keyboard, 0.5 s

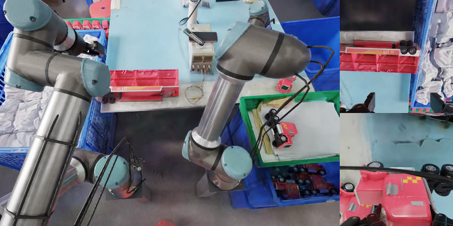R 539 795 815, 52 85 4, -8 0 100, 68. L -298 516 511, -2 88 48, -100 0 -6, 87. Camera 930, -1 88 47, 100 1 0

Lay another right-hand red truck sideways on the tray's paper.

R> d31 r66 s80 k1 j17 x40
